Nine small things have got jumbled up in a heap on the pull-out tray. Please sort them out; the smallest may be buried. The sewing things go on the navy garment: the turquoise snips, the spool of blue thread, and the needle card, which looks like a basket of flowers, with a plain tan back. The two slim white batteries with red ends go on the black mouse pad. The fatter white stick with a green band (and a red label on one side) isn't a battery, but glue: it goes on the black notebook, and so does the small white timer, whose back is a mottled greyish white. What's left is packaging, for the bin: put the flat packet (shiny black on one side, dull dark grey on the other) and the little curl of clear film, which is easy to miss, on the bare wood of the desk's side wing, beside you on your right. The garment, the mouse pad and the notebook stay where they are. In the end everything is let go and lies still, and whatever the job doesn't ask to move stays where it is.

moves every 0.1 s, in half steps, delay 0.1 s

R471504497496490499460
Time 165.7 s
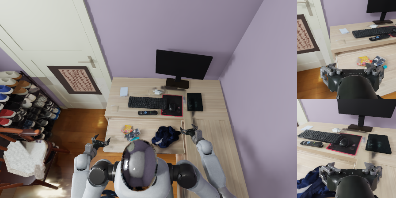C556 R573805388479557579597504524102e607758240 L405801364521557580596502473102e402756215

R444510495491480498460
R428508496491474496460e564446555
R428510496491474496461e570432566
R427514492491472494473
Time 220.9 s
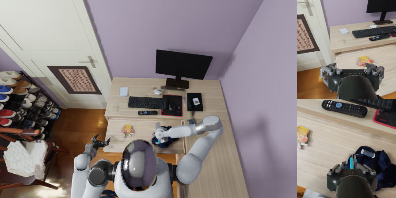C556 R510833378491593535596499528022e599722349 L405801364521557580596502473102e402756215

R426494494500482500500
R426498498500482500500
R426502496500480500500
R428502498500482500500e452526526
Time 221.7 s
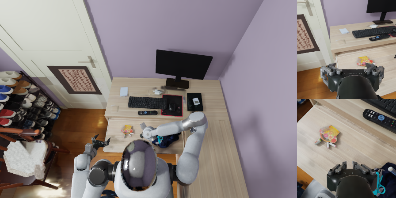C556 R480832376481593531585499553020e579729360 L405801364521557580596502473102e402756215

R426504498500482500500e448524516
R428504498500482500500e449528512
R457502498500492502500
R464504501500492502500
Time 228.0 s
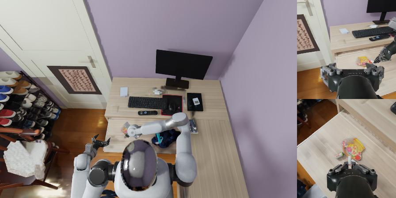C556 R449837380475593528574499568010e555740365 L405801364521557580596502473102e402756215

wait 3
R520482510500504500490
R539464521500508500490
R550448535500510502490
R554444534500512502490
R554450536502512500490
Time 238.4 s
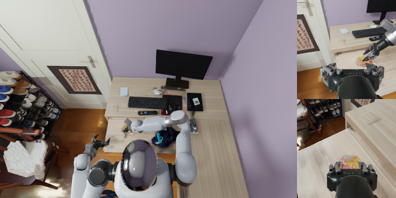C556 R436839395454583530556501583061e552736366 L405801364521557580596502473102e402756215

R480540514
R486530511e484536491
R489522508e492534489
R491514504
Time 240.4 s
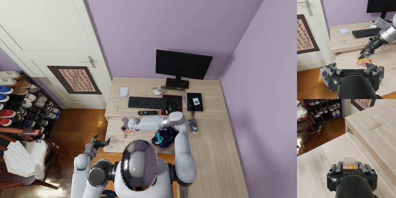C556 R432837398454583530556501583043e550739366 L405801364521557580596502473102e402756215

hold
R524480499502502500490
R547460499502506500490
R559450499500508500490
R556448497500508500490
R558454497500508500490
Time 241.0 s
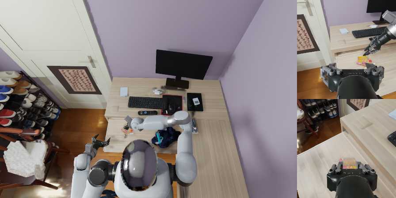C556 R443829398457584534561500579043e560734365 L405801364521557580596502473102e402756215

R558460495500508502490e554456496
R562468496500508502490e554454494
R567472497500508500490
R571478496500510498490
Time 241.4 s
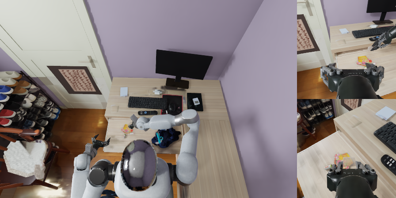C556 R456822397458583536566500575043e572728363 L405801364521557580596502473102e402756215

R569482497500508500490
R568488495500508500490
R573492496500510500490e553468478
R570494495500510500490e550468476
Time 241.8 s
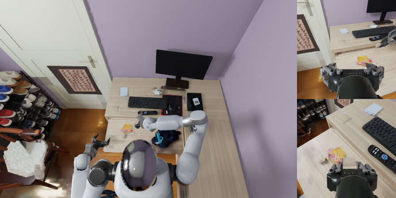C556 R468820397461584538570500571043e582725359 L405801364521557580596502473102e402756215

R571496498500508500490
R571498496500508500490
R573498496500510500490
R571498496500510500490
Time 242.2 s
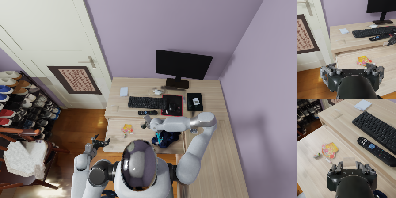C556 R484819396464584541575500566043e594720353 L405801364521557580596502473102e402756215

R573498498500508500490
R571498498500508500490
R573498498500510500490
R571496496500510500490
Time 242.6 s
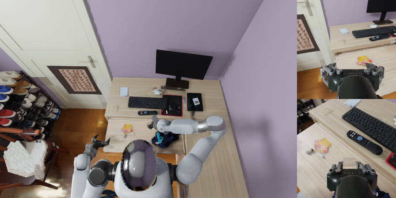C556 R499819396467584543579500561043e605718344 L405801364521557580596502473102e402756215

R571496496500510500490
R571498496500510500490
R573498496500510500490
R573498496500508500490
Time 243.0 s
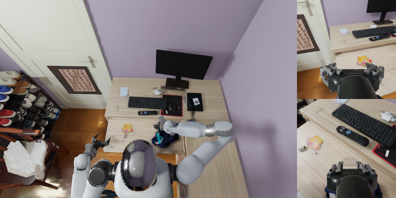C556 R512819395469584545583500556043e613717335 L405801364521557580596502473102e402756215

R571498496500508500490
R573498498500510500490
R573498498500510500490
R573498498500510500490
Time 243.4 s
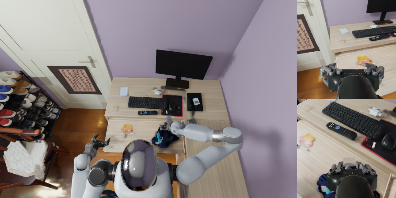C556 R526818395472584547586500551043e620715323 L405801364521557580596502473102e402756215

R573498498500510500490
R571498498500510500490
R571498498500510500490
R573498498500510500490
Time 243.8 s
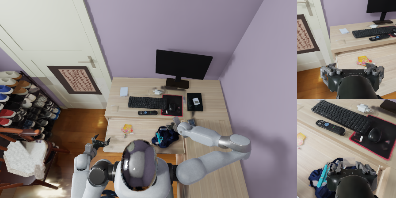C556 R541818394475584549589500545043e626714311 L405801364521557580596502473102e402756215

R575498500500510500490
R575498500500510500490
R576498502500512500490
R578498501500512500490
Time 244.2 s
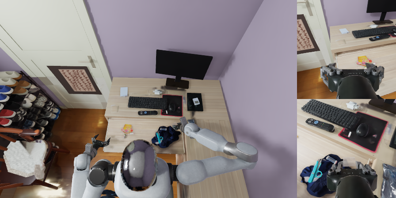C556 R557818393479584550592500538043e629714298 L405801364521557580596502473102e402756215

R577498499502510500490
R577498499502510500490
R575500500500510500490
R576498502500512500490
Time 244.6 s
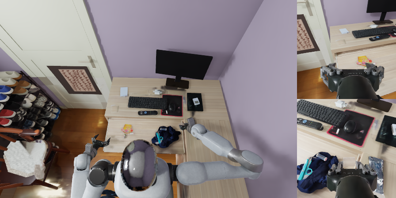C556 R571818393482583552595500533043e631714287 L405801364521557580596502473102e402756215

R578498501500512500490
R576496502500510500490
R578496501500510500490
R578496501502512500490
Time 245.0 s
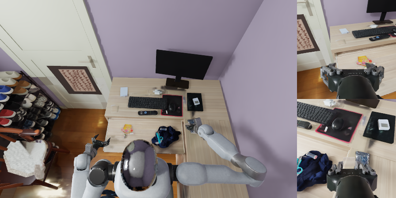C556 R584817392485584552596501527043e631715279 L405801364521557580596502473102e402756215

R578498501502512500490
R575498500500510500490
R578496501500510498490
R578500501502510498490
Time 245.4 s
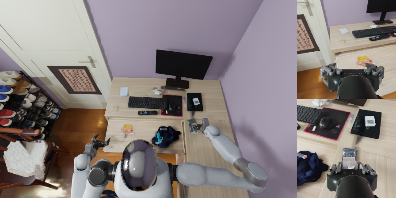C556 R599817392489584553598500520043e631716273 L405801364521557580596502473102e402756215

R576504502502510500490
R549504501500508500490
R541512500500506500490
R538518499500506500490
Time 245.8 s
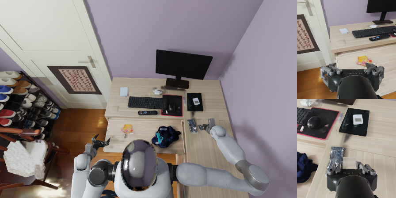C556 R611818392492583555599500514043e630716271 L405801364521557580596502473102e402756215

R544522497500506500490
R524514499
R514516499
R504520501
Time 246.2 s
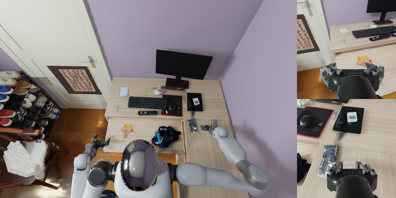C556 R617821392493583555599500512043e630716271 L405801364521557580596502473102e402756215

R506524499
R504520499
R504518499
R504516499498502500490
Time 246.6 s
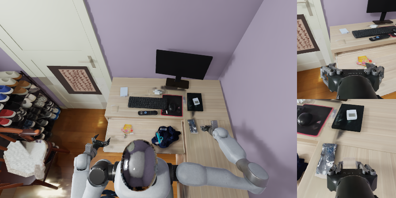C556 R618825392494583555599500512043e630716273 L405801364521557580596502473102e402756215

R504516499
R502514502
R502510500500500500516
R502504500500500500516
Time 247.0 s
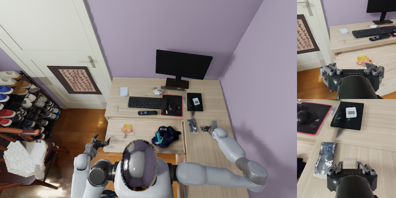C556 R618828391494584555599500511046e631716275 L405801364521557580596502473102e402756215

R502502500500500500512
hold
hold
hold
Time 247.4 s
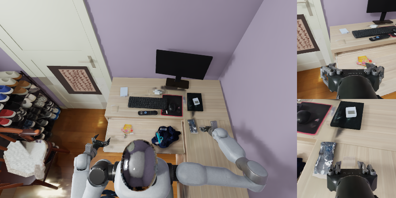C556 R618828391494584555599500511058e631716274 L405801364521557580596502473102e402756215

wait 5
R496472501
R492446500
R469438508502494500540
R449450508502488500540
R432468505500486502533
